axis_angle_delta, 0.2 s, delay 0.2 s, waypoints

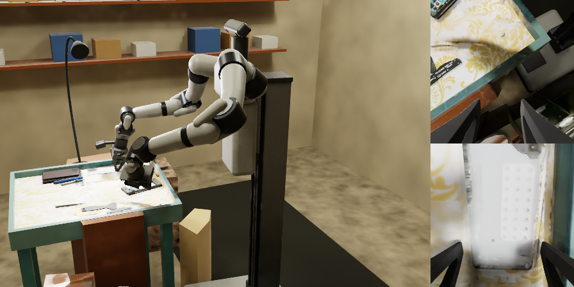R 483 -389 18, 26 1 -97, 6 -100 1, 75. L 404 116 140, -27 -49 -83, -87 49 0, 40. Base. Camera 511 1543 812, -23 -91 -34, -97 25 0

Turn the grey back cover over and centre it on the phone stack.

right position: 0.0 0.0 -0.4; rotation: 0.41 0.67 -0.62 0.9; gripper: 7.5
left position: 0.0 0.0 0.0; rotation: -0.24 -0.64 0.73 0.4; gripper: 4.0
base: 0.0 0.0 0.0
